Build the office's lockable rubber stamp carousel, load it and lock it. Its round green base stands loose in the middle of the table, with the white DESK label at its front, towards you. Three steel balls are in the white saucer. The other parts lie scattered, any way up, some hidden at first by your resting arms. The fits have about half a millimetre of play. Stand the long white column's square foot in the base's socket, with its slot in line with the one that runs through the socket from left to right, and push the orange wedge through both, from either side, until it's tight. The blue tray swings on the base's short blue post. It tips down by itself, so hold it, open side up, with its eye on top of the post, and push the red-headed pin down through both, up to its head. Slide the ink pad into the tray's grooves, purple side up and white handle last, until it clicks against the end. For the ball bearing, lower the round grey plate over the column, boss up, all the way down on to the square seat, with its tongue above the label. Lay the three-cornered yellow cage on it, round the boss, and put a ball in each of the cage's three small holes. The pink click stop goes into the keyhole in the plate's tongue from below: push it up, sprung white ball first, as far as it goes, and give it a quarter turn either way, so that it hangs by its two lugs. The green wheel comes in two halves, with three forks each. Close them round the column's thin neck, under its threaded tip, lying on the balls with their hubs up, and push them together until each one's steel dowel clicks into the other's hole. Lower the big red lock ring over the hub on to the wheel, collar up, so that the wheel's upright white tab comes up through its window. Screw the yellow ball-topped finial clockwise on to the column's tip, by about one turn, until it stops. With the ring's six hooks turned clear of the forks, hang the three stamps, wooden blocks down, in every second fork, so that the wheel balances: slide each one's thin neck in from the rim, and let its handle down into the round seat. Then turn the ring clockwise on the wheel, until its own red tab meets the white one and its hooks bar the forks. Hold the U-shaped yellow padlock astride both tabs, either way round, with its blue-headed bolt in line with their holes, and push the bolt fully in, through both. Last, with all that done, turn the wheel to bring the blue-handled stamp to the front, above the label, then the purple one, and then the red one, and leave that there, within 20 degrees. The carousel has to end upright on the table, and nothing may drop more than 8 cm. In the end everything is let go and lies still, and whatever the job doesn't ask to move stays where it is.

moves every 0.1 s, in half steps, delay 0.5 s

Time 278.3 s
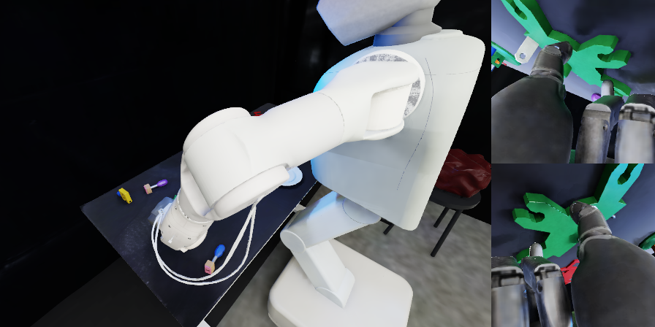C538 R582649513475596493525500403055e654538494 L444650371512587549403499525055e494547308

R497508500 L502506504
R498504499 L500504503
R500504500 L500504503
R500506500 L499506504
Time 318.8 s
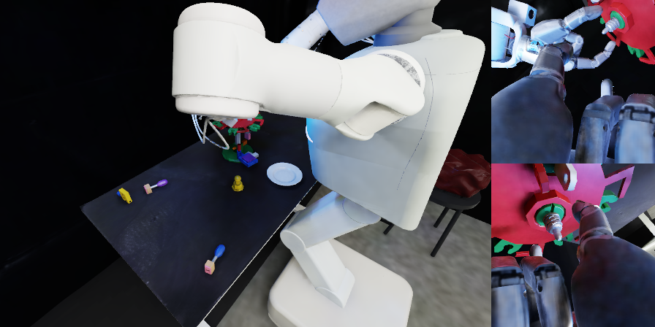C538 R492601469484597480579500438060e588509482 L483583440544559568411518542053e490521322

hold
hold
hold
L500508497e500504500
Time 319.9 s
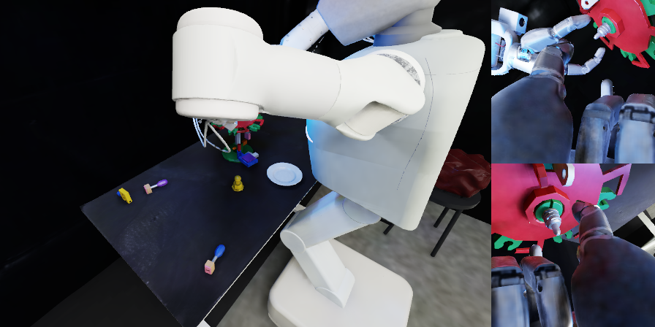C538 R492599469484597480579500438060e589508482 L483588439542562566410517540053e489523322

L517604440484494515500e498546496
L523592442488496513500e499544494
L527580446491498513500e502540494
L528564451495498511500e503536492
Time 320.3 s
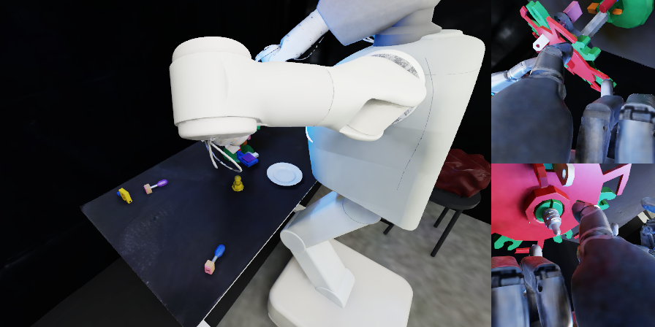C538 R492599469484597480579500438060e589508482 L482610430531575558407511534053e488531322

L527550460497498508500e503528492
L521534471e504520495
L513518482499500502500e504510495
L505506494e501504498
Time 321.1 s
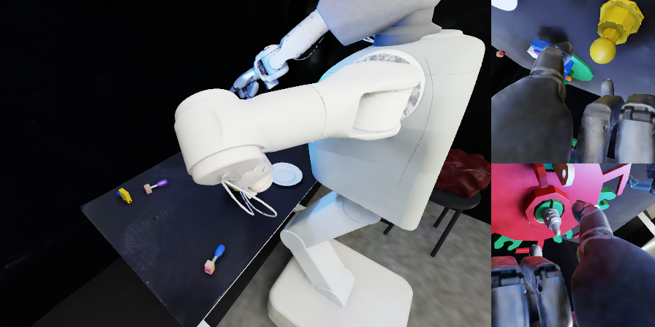C538 R492599469484597480579500438060e589508482 L490640410515586549405500530053e488546321

L500502500
L500506497
L500508497
L500508497
L500506497
L500506497
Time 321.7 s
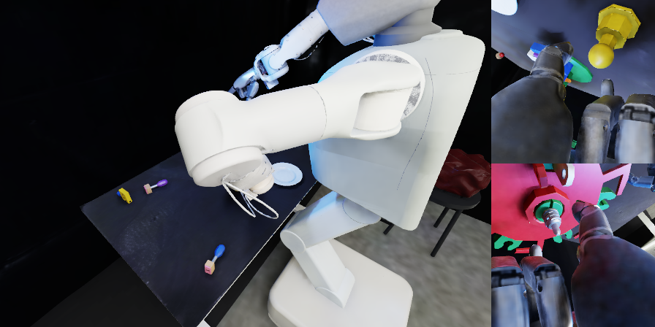C538 R492599469484597480579500438060e589508482 L491641410514586548404499530053e488546320

L500508497500502500500e504510491
L500508497e505512489
L499508494
L498508496
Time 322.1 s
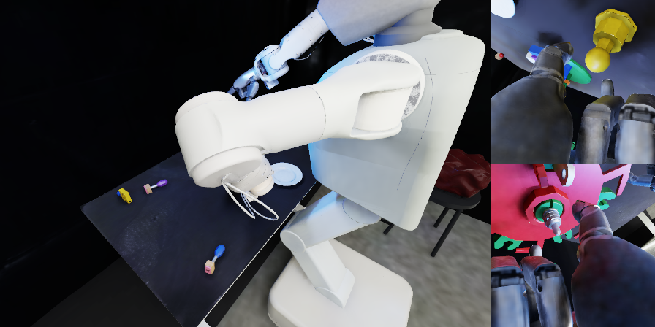C538 R492599469484597480579500438060e589508482 L491642409514586548405499530053e488547321

L498508496
L500506497
L501506498
L501508498500502500500
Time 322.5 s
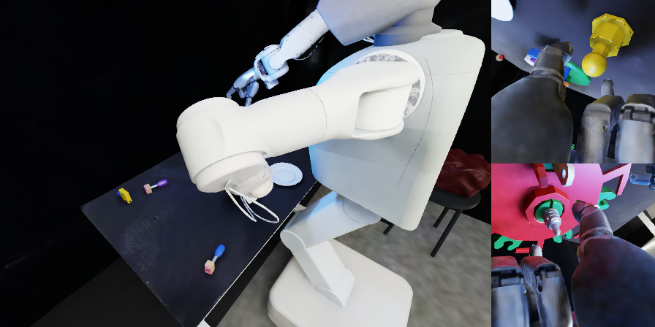C538 R492599469484597480579500438060e589508482 L491643409515586548405499530053e488548320

L500508497e504512491
L500508497e505512489
L501508496
L500508497
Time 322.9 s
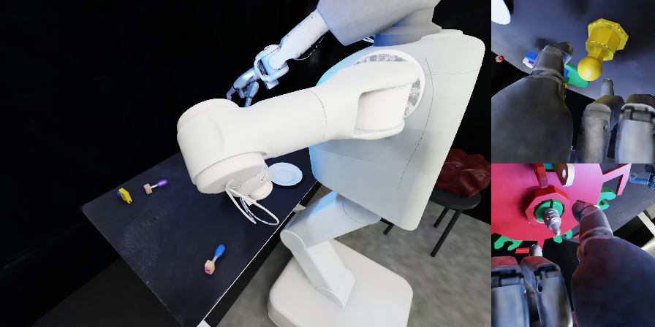C538 R492599469484597480579500438060e589508482 L490645408515586548405499531053e489549320

L498508499
L500508500
L501506498502502501500
L500506500
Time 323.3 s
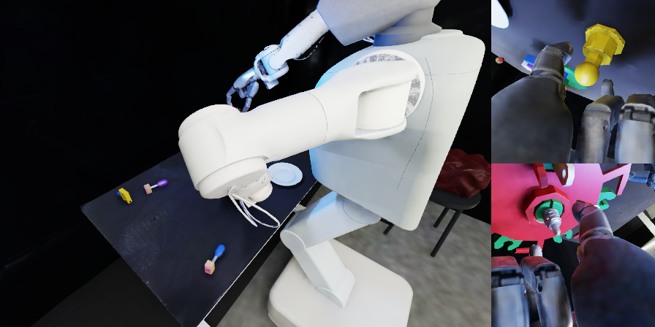C538 R492599469484597480579500438060e589508482 L490646408515586548405499531053e489551319

L500508500
L502508501e505514494
L500508503e506514492
L501508498
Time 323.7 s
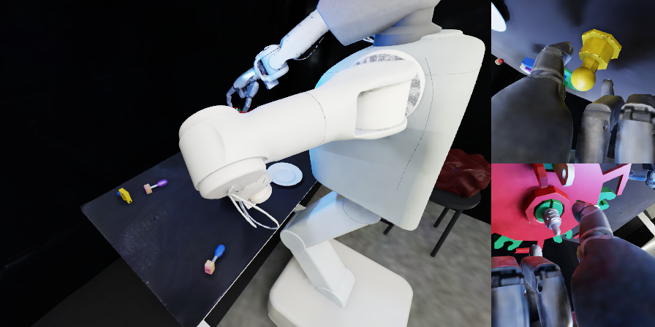C538 R492599469484597480579500438060e589508482 L490648407515586548405499532053e489551319

L502506501
L500508503
L502508504
L502506504
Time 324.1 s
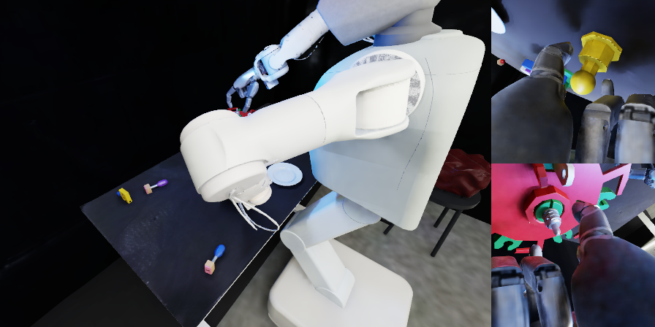C538 R492599469484597480579500438060e589508482 L490649408515586549405498532053e489553319

L500506503
L500504500500500500460
L500502500500500500460e504506491
L500500500500500500470e504506491
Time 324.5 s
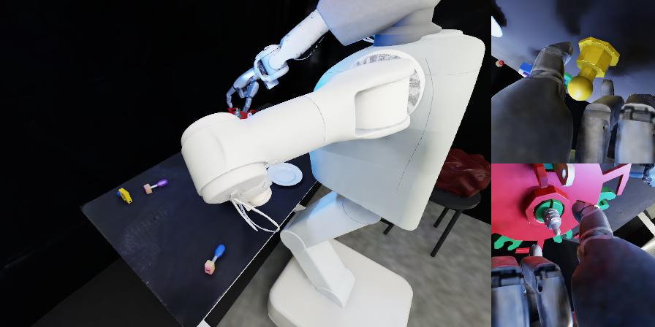C538 R492599469484597480579500438060e589508482 L490650408515586549405498532053e489554320

L500502497498500499475
L500500500498500499475
L501500498500500500475
hold
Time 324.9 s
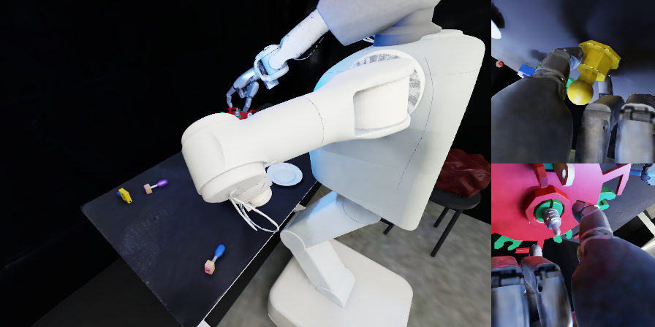C538 R492599469484597480579500438060e589508482 L491651409515586549405498533030e489555321

hold
hold
hold
L500470500
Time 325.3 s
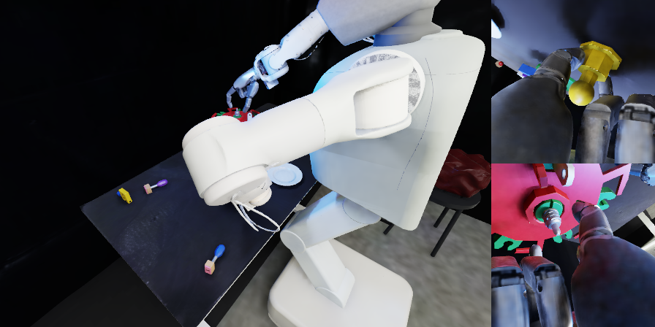C538 R492599469484597480579500438060e589508482 L491651409515586548405498532029e490555320

L500440500
L496460499
L496490499
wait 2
R507492500498500503500e510492503
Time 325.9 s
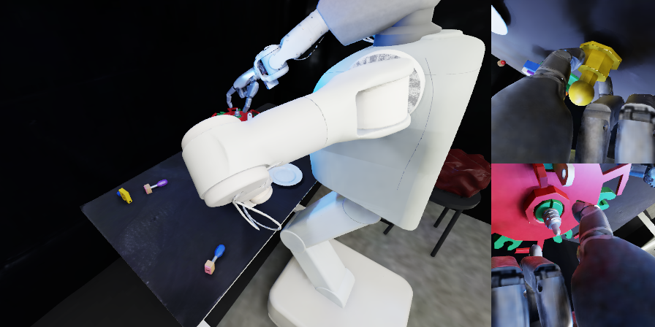C538 R492599469484597480579500438060e589508482 L491647409516586548406499533029e490554318

R528472503492498514500e538476508
R549448504484498528500e571460512
R563430499480500537500e591454512
R567422490480500540500e597460509
R559428484482500534500e586472504
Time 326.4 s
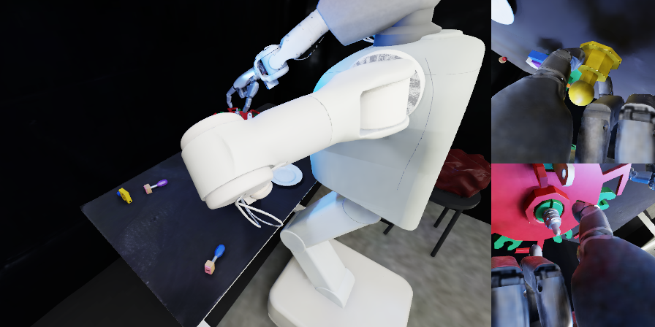C538 R493599469484597480579500438060e591507483 L491644409515586548405498533029e491552315

R538452486488502523500e556484501
R514480495495502511500e522494501
R503496500
hold
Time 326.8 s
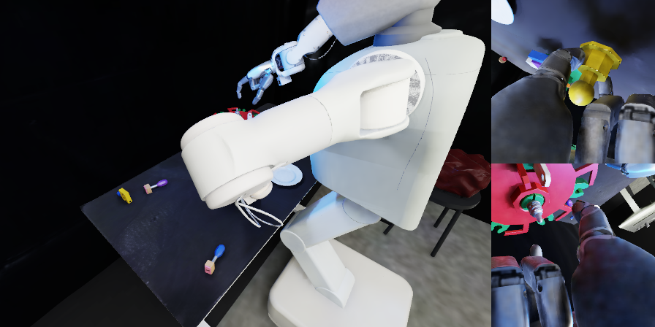C538 R504588468464588469578510439060e604501484 L491644409515586548405498533029e491552315

hold
hold
L492494507e499498502
L471476523500496500490e495488506
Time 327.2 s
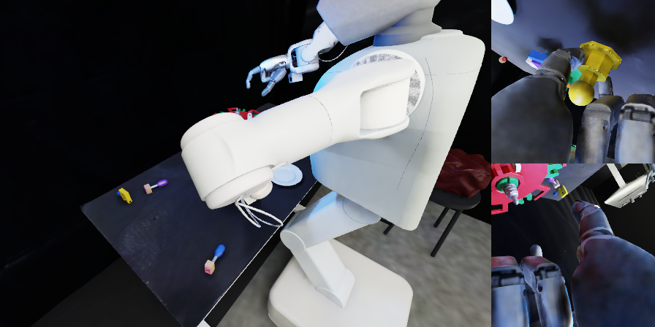C538 R511580466452580463576516437060e614497485 L491644409515586548405498533029e491552315

L446448543498492499490e491476513
L431418561498492499490e488466516
L425390572501492498490e488456516
L431368574502494497490e490448517
L445352571504496495490e494444515
L460346565506498495490e497444510
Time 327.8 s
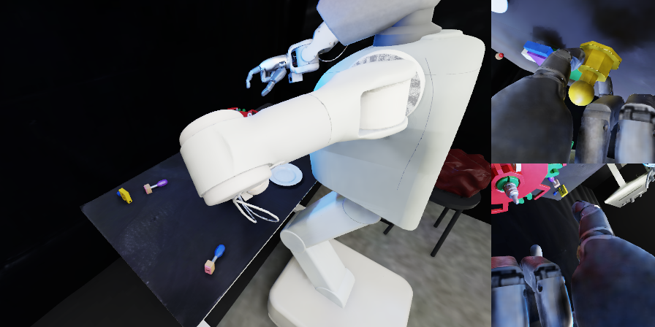C538 R511580466452579463576517437060e614497485 L486640412514586548405499530029e490550316

L478350553508502493490e502446507
L495366541506504495490e505452504
L503394530505504496490e504464501
L504436515e504478501
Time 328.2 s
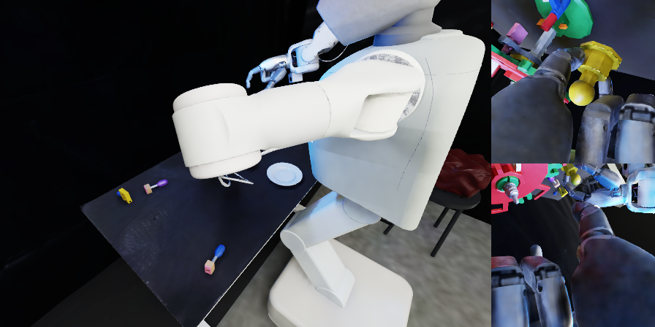C538 R511580466452579463576517437060e614497485 L471616426514586549403501525029e488540319

L502476504e503492500
L502496501
hold
hold
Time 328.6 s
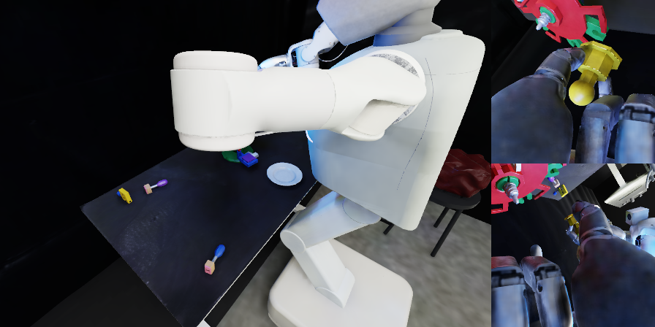C538 R511580466452579463576517437060e614497485 L468586436518583553404505526029e488530321

hold
L507502508501502498490e497496508
L520504527501502496490e493486527
L535506550501502496490e490472555
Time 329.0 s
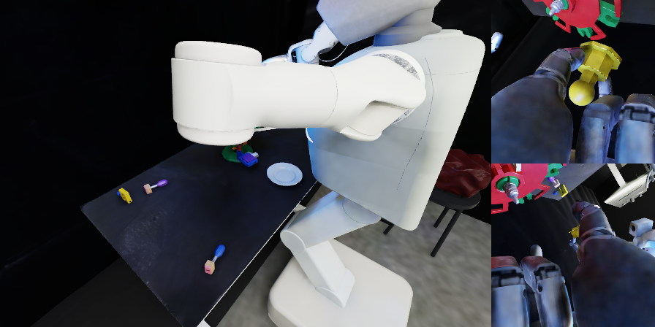C538 R511580466452579463576517437060e614497485 L468581438519583553404505527029e489527321

L550512567501502496490e489460579
L560518574498500496490e495450598
L561524572496498499490e506446611
L558528567493494502490e518444617
L549532558492490507490e531446620
L539530546495490511490e542450612
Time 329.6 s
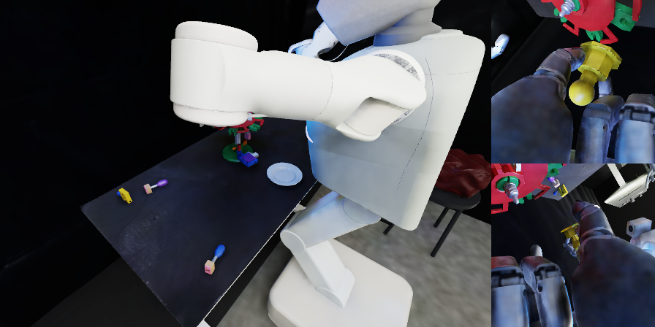C538 R511580466452579463576517437060e614497485 L473582445522582553404508528029e488523330

L528526536495490514490e547458599
L517520527497490515490e547468581
L510514517496492512490e539478561
L506506509498496509490e524488535
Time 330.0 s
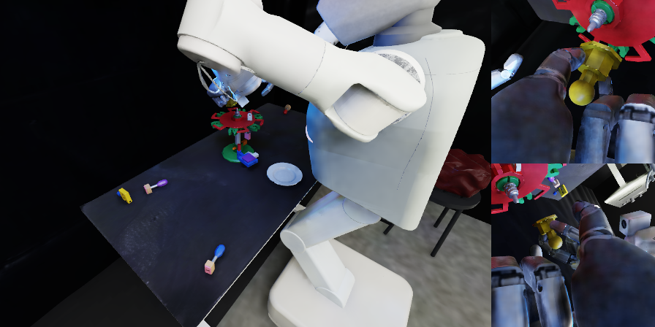C538 R511580466452579463576517437060e614497485 L485588460520583551403509523029e490512352

L502502504e509496514
hold
hold
hold
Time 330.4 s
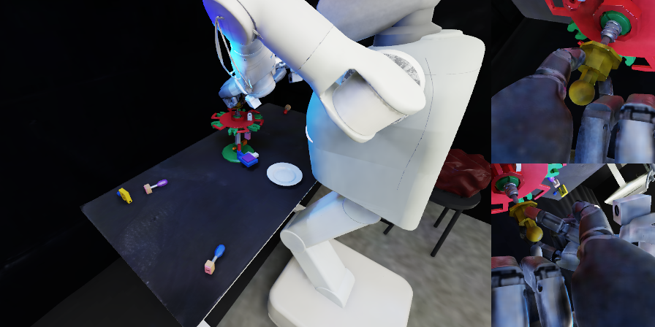C538 R511580466452579463576517437060e614497485 L490593466509586550401501515029e498505371

hold
L500502500
L499506502
L499508502
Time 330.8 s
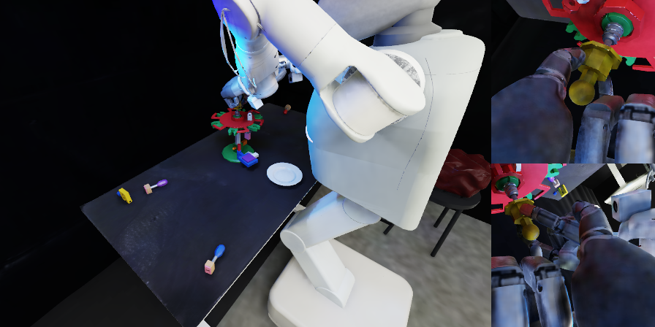C538 R511580466452579463576517437060e614497485 L491593467506587549401498514029e501503375

L500508500e525484521
L500508500e531480525
hold
L500504500
L498506499
L500508500e515494516
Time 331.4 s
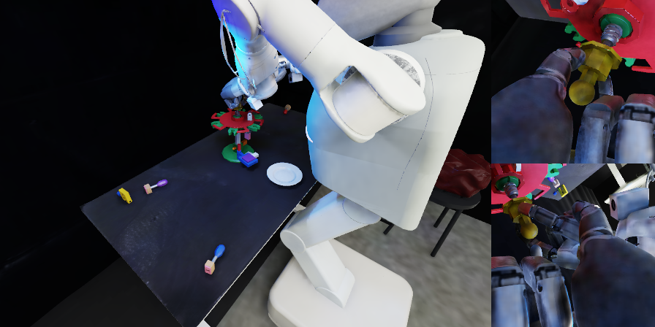C538 R511580466452579463576517437060e614497485 L490595467506587550401499514029e501503375

L499508502e519492519
L500506503
hold
L500504500
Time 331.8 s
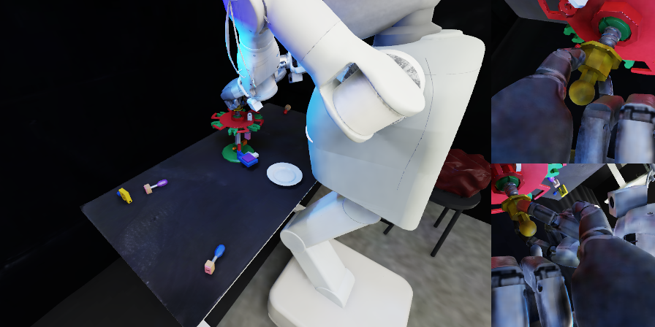C538 R511580466452579463576517437060e614497485 L490596467505587550401498514029e505501379

L498506499
L500508500
L500508500e507500510
L500508500e507500510
